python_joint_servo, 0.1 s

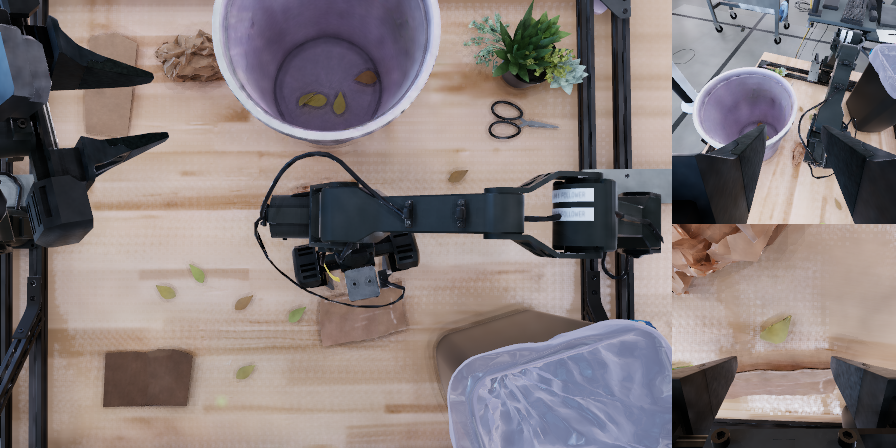R joints -2 130 93 -61 -31 -104, -80 -66 19, -53 -10 -84, 19 -98 0, 79. L joints 14 88 126 -76 1 -3, 84 118 447, 18 -78 -60, -96 -27 6, 43. Camera -12 -25 856, 2 -1 -100, -1 -100 1
right.servo_j([-0.026, 2.266, 1.625, -1.070, -0.550, -1.817])
right.gripper.move(0.079)
left.servo_j([0.252, 1.528, 2.203, -1.319, 0.022, -0.058])
left.gripper.move(0.043)

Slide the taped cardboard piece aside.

right.servo_j([0.000, 2.270, 1.612, -1.035, -0.553, -1.787])
right.gripper.move(0.080)
left.gripper.move(0.044)
